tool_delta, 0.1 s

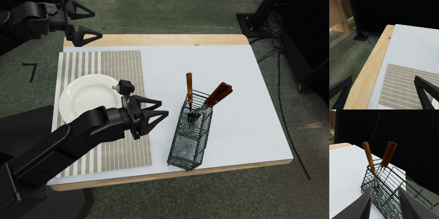R 51 479 226, 93 9 36, 37 -40 -84, 40. L -165 507 531, 88 33 33, 36 -3 -93, 100. Camera 650, 11 90 42, 99 -13 0

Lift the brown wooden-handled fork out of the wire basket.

R523465540501508487501 L500500500500500500499
